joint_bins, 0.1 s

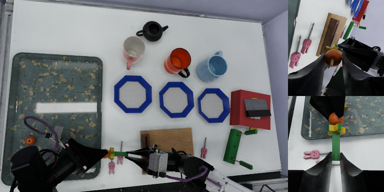R joints 57 108 39 60 -24 -5, 197 120 90, 14 98 -13, 99 -14 2, 13. L joints 17 62 24 -24 58 -40, 212 211 100, 50 -73 -47, 37 -31 88, 28. Camera 300 200 708, 15 -21 -97, -2 -98 21

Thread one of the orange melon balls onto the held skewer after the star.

128 129 128 128 128 128 0 128 128 128 128 128 128 50
